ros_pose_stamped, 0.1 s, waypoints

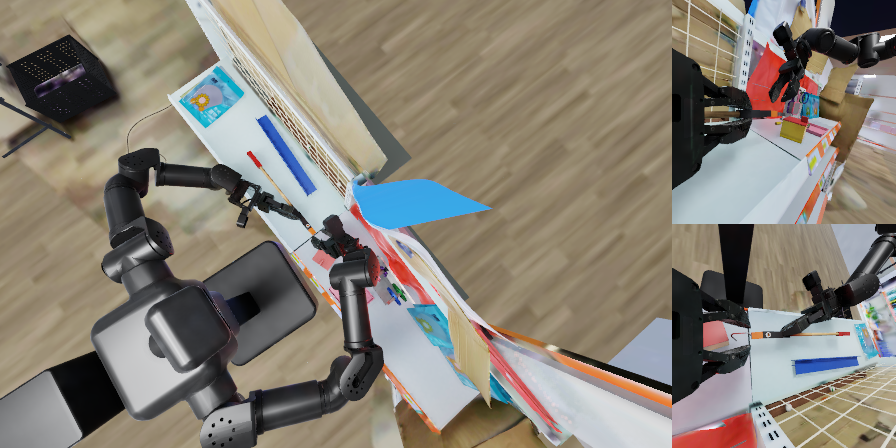R 411 54 117, -26 54 -80, 96 8 -26, 35. L 386 160 83, 56 -82 -13, -26 -2 -97, 16. Camera 418 -52 1194, 6 10 -99, 84 -55 0
right_pose: {position: {x: 0.4110, y: 0.0541, z: 0.1165}, orientation: {x: -0.671, y: -0.673, z: -0.103, w: 0.295}}
right_gripper: {position: 0.0349}
left_pose: {position: {x: 0.3859, y: 0.1598, z: 0.0827}, orientation: {x: -0.302, y: 0.688, z: -0.649, w: 0.123}}
left_gripper: {position: 0.0160}

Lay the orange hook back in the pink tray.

right_pose: {position: {x: 0.4110, y: 0.0618, z: 0.1161}, orientation: {x: -0.669, y: -0.671, z: -0.106, w: 0.301}}
right_gripper: {position: 0.0364}
left_pose: {position: {x: 0.3863, y: 0.1600, z: 0.0825}, orientation: {x: -0.305, y: 0.686, z: -0.649, w: 0.120}}
left_gripper: {position: 0.0000}
